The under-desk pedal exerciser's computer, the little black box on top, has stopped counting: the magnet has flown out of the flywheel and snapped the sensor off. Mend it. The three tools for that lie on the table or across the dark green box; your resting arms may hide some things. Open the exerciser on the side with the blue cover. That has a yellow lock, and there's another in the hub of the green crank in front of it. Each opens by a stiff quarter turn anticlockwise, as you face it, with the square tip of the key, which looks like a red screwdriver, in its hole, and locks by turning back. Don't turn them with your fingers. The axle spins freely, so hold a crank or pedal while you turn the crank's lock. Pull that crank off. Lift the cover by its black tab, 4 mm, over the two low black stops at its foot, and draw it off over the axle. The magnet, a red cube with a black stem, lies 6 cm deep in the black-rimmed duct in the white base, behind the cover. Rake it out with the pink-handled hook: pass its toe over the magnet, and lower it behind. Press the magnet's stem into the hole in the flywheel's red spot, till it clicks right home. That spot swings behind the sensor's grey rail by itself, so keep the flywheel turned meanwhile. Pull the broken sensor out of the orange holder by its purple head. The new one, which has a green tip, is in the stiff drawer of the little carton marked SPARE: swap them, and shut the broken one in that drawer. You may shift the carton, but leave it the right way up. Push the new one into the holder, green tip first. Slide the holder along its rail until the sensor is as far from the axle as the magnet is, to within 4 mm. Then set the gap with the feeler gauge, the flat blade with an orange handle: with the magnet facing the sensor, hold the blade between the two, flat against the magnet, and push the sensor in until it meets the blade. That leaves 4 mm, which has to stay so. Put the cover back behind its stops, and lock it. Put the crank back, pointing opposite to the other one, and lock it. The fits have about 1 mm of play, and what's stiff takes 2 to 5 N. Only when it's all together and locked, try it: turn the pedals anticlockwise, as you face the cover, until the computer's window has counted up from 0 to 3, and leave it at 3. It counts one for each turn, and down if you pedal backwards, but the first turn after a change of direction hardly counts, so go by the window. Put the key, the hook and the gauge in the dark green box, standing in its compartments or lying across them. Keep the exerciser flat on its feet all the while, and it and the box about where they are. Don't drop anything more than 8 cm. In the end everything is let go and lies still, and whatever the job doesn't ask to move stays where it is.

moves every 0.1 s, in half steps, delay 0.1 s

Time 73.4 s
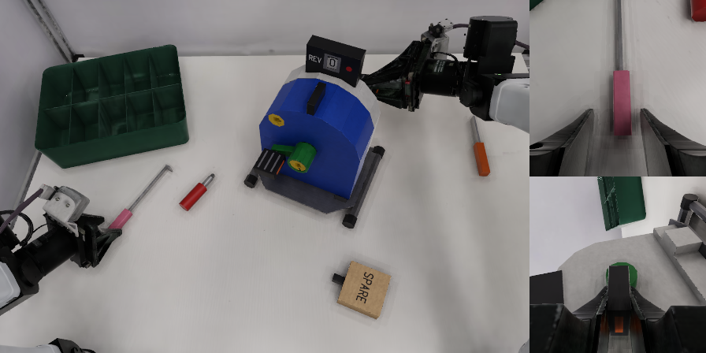C560 R533633371413526542523597489016 L417670325549541577584501446041

L502510492
L501508494
L502508492
L501508494
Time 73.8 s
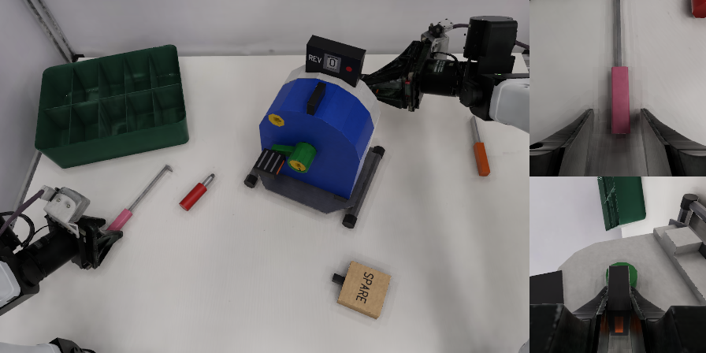C560 R533633371413526542523597489016 L417671325549542576584501446041

L502508492
L504508493
L503508495
L504508493496498498500
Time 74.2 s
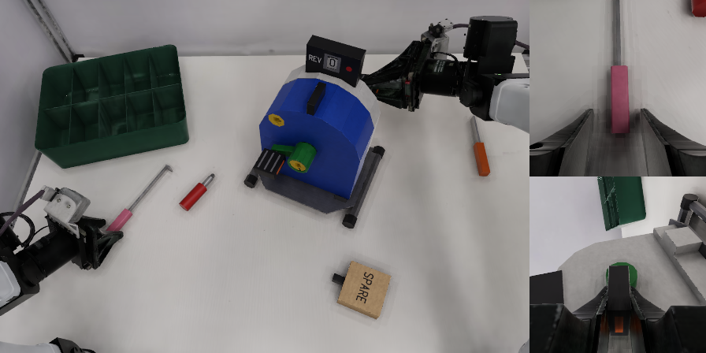C560 R533633371413526542523597489016 L417671325549542576584500446041

L502508492
L502508492
L503508495496498498460
L503506495496498498460
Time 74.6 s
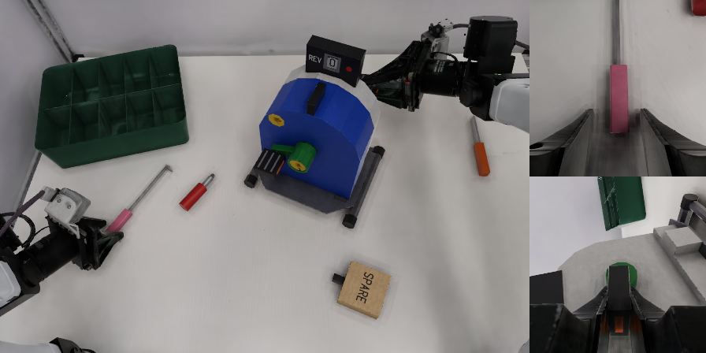C560 R533633371413526542523597489016 L417671324549542576584500446028

L502506496496498498473
L502504496496498498486
L502504496498498499486
L500504496498498499486
